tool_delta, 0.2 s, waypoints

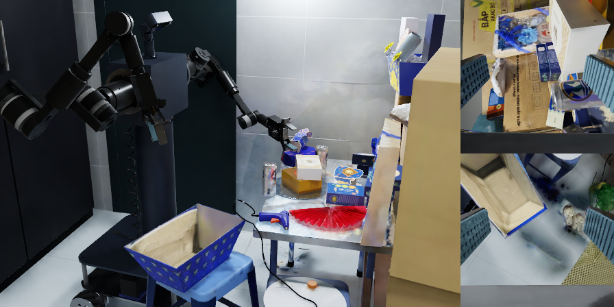R -204 456 1341, 26 96 -10, 36 -19 -91, 84. L 281 663 1986, 43 5 -90, 9 99 10, 84. Camera 822, 0 34 94, 100 0 0

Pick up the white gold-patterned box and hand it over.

R500500500500500500500 L491507510500495497500
